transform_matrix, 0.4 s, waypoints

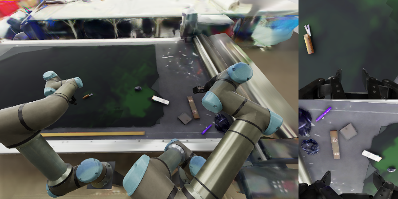R 374 -356 423, 48 2 -88, -2 100 1, 88. L 543 630 133, 1 -7 -100, -88 -47 2, 45. Camera -109 -38 974, 62 1 -78, -1 -100 -2
right matrix: -0.878 -0.021 0.479 0.374 -0.011 1.000 0.022 -0.356 -0.479 0.014 -0.878 0.423; gripper: 0.088
left matrix: 0.472 -0.881 0.011 0.543 -0.879 -0.472 -0.073 0.630 0.069 0.025 -0.997 0.133; gripper: 0.045

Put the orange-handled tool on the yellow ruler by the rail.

left matrix: 0.682 -0.732 -0.004 0.700 -0.732 -0.682 0.005 0.651 -0.006 0.000 -1.000 0.103; gripper: 0.046
